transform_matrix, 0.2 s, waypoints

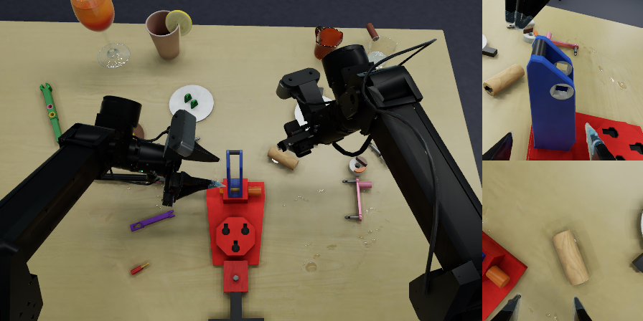R 491 -114 108, 16 41 -90, 49 -82 -29, 34. L 440 36 93, -8 -94 -33, -98 0 21, 52. Camera 158 -11 746, 42 0 -91, -1 -100 0
right matrix: 0.858 0.487 0.163 0.491 0.390 -0.824 0.411 -0.114 0.335 -0.289 -0.897 0.108; gripper: 0.034
left matrix: 0.199 -0.977 -0.076 0.440 -0.340 0.004 -0.940 0.036 0.919 0.213 -0.332 0.093; gripper: 0.052

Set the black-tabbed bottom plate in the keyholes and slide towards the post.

right matrix: 0.942 0.274 0.196 0.504 0.234 -0.950 0.206 -0.147 0.242 -0.149 -0.959 0.089; gripper: 0.035
left matrix: 0.198 -0.977 -0.074 0.440 -0.340 0.002 -0.940 0.036 0.919 0.212 -0.332 0.093; gripper: 0.050
